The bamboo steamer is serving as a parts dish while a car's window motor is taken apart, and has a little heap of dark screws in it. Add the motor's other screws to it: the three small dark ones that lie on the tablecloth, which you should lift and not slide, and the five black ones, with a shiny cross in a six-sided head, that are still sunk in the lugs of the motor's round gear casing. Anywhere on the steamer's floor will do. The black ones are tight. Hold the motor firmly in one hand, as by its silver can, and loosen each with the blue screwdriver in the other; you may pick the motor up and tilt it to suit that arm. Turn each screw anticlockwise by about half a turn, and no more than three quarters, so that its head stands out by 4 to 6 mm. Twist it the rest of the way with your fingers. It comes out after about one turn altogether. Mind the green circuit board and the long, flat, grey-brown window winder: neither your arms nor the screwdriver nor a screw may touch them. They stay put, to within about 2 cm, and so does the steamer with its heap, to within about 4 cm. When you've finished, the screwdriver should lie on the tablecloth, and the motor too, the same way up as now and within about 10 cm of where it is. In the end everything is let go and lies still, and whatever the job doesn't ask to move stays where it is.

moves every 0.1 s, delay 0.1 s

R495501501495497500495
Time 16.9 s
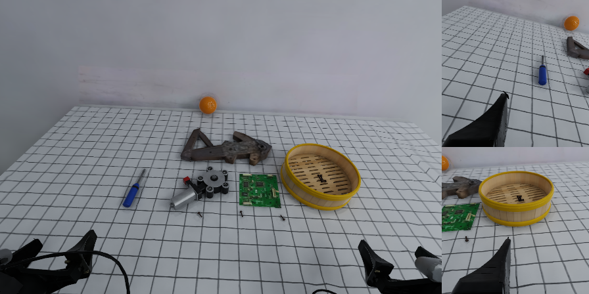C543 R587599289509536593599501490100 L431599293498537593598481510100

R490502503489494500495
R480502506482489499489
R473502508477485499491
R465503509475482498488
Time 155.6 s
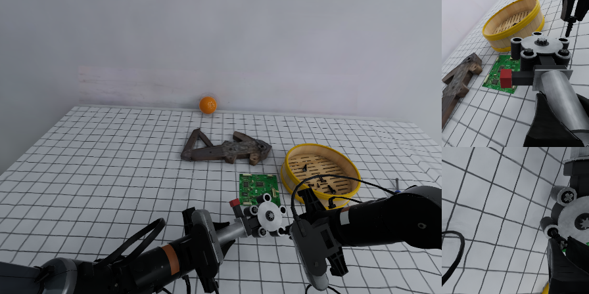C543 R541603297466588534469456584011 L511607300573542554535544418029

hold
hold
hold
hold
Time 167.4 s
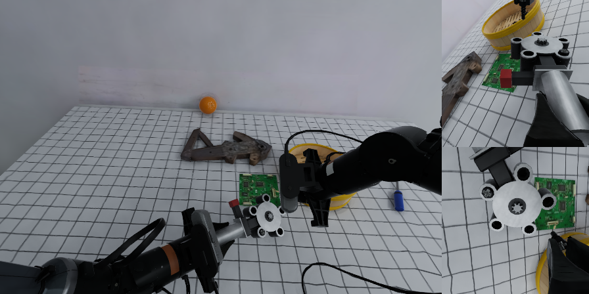C543 R547594317483592536523468592011 L511607300573543554535544417029

R553510543485557508490
R550510546487556509490
R547510548488555509490
R544510550490553510490
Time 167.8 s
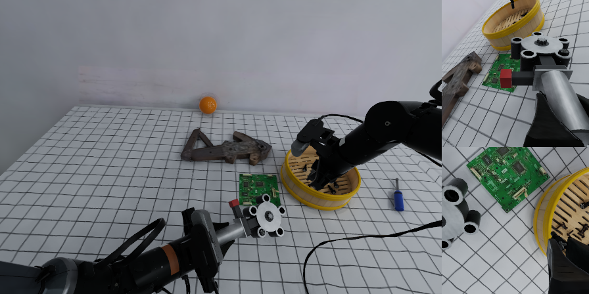C543 R565595333495595530578485561011 L511607300573543554535544417029

R541511552491552510490
R538511556494549510490
R535511558495547511490
R530516553497542510490
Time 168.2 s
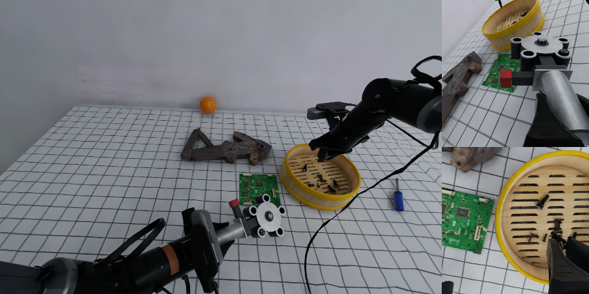C543 R578597352499597526600499508011 L511607300573543554535544417029

R525521547498537509490
R514532528498522505490
R507541512498510502490
R503539505
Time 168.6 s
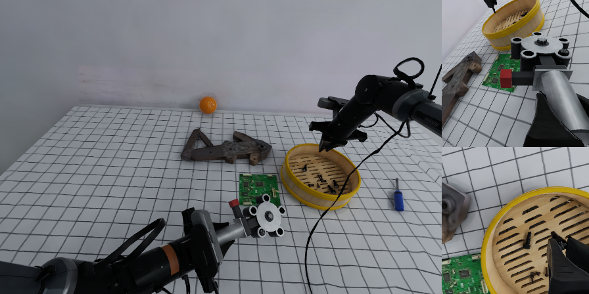C543 R584605363500597524597506476011 L511607300573543554535544417029

R502534504
R501523503500500500514
R501514502500500500509
R501509502500500500505
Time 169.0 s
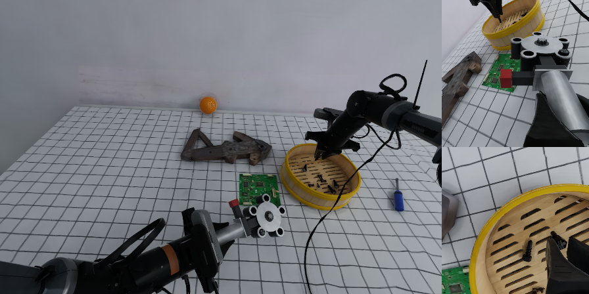C543 R584612363500597524597506475021 L511607300573543554535544417029

R501508501
R501508501
R501508501
R501506501
